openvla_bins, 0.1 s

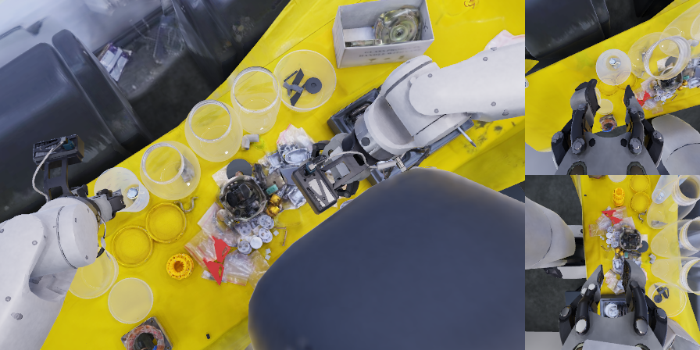R 81 20 754, -54 48 69, -55 -82 15, 33. L -277 42 782, -8 -16 98, 97 -23 4, 44. Camera 979, 0 -17 -98

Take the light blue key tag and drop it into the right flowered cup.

128 128 128 128 128 128 70 128 128 128 129 128 127 94
